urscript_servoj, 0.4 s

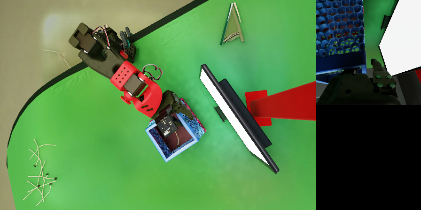R joints -27 1 1 46 77, 266 140 135, 58 30 -76, -25 95 18, 18. Camera 275 195 557, -15 -25 -96, 35 89 -29
servoj([-0.4670, 0.0229, 0.0178, 0.8065, 1.3437])
rq_move(214)

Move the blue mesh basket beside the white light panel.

servoj([-0.4634, -0.1163, 0.0313, 0.9276, 1.3412])
rq_move(194)
